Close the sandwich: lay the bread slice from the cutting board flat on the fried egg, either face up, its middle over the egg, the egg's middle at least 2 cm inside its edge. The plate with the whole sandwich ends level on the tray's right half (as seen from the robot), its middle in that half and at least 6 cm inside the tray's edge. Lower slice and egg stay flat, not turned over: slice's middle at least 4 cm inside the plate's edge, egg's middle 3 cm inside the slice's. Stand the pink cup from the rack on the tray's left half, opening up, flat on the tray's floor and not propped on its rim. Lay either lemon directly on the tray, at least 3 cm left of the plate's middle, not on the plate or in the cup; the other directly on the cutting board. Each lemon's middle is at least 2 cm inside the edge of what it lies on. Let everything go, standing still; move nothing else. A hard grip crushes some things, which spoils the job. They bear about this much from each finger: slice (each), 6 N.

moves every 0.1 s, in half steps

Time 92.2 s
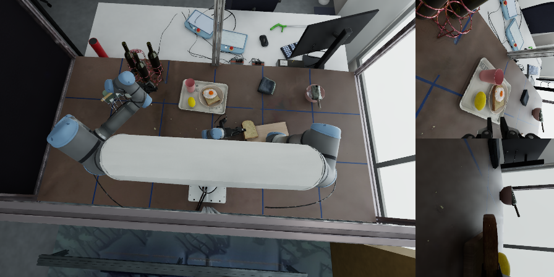C574 R574881376595524519523403505015 L416824429567567533560426530017

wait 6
R498484500
R498468500
R498464500
R500466500
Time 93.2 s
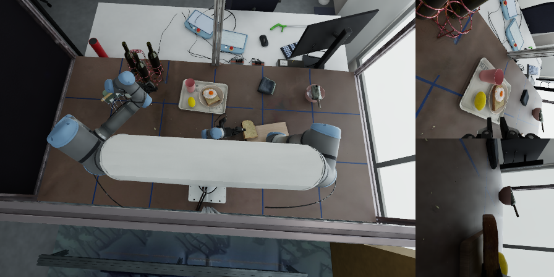C574 R573879376595524519524403505015 L416824429567567533560426530017

R502446502
R504426502
R505414506
R505408507
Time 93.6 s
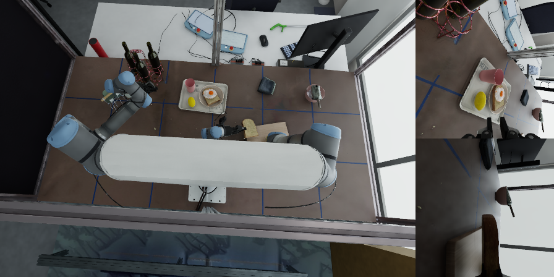C574 R573870376595524519524403505015 L416824429567567533560426530017

R503422510
R503438512
R504442522
R504442532
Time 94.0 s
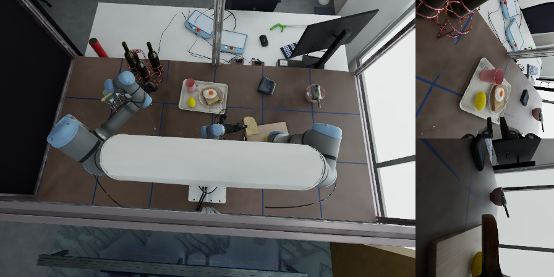C574 R573862377595524519523403505015 L416824429567567533560426530017

R503424564
R503406594
R501392619
R503384633
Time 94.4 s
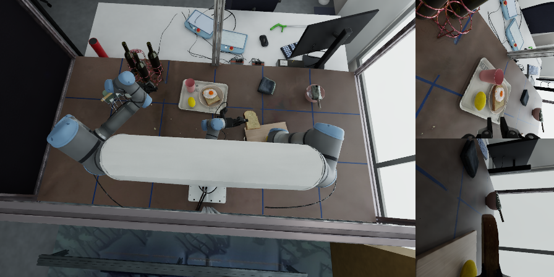C574 R573854385595524519523403505015 L416824429567567533560426530017

R502408606
R504414602
R503418596
R502438574
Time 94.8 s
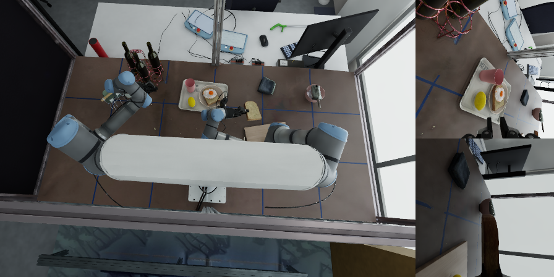C574 R573841399595524519523403505015 L416824429567567533560426530017

R502456554
R502474532
R502486518
R501492510
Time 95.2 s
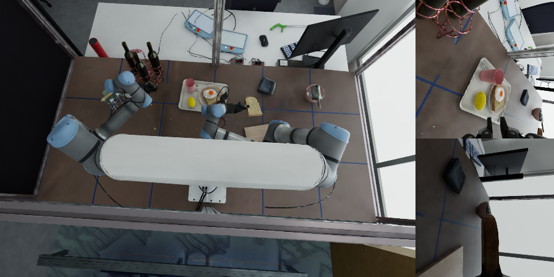C574 R573837404595524519523403505015 L416824429567567533560426530017

R503496506
R502498504
R502498502
R500500500
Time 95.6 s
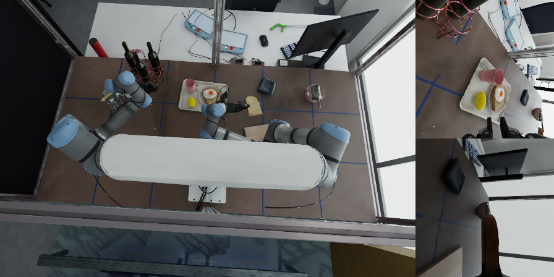C574 R574837405595524519523403505015 L416824429567567533560426530017

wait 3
R496504502498498502500
R483514514498494502500
R464530534494486505500
R440548557493476507500
R415566580491464509500
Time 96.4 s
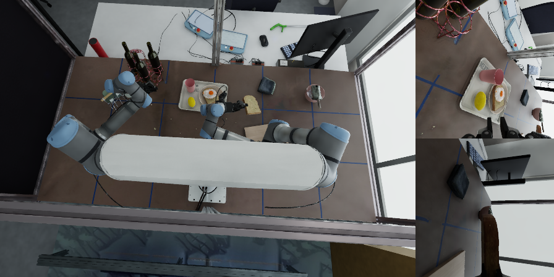C574 R570840409594526523525403508015 L416824429567567533560426530017

R390580599491454509500
R366588614491446511500
R347592622491440509500
R331590624493436509500
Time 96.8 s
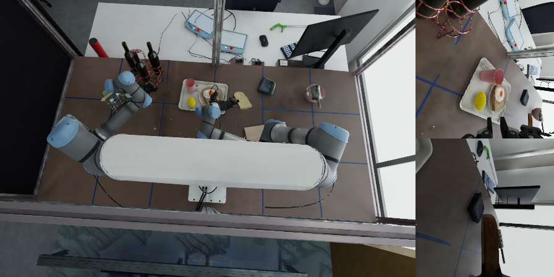C574 R558849420587530538526405515015 L416824429567567533560426530017

R321582621497434506500
R316572614500434504500
R316560603504434502500
R321546591508438499500
